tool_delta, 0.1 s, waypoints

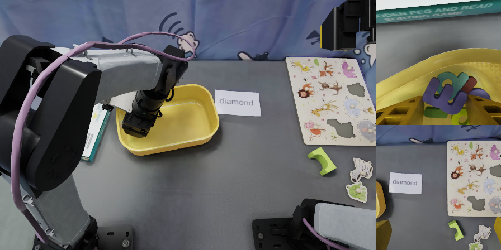R 290 315 313, -2 88 47, 100 0 4, 94. L -110 602 301, -33 94 7, 24 1 97, 39. Camera 625, 3 90 44, 100 -3 0

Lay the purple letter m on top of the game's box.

L506500441499499500475
